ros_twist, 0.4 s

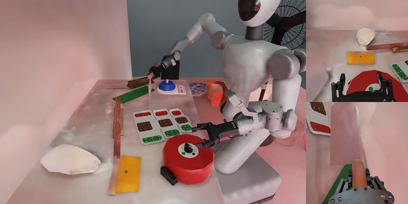R 428 -381 169, 84 45 -30, 44 -27 85, 28. L 464 320 212, 92 -26 -30, -26 -96 4, 70. Camera 762 745 646, -25 -82 -51, -95 30 -1

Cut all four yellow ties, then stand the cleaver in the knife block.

right_twist: {linear: {x: -0.049, y: -0.129, z: -0.004}, angular: {x: -0.02, y: 0.02, z: -0.45}}
right_gripper: {position: 0.000}
left_twist: {linear: {x: 0.000, y: 0.000, z: 0.000}, angular: {x: 0.00, y: 0.00, z: 0.00}}
left_gripper: {position: 0.070}
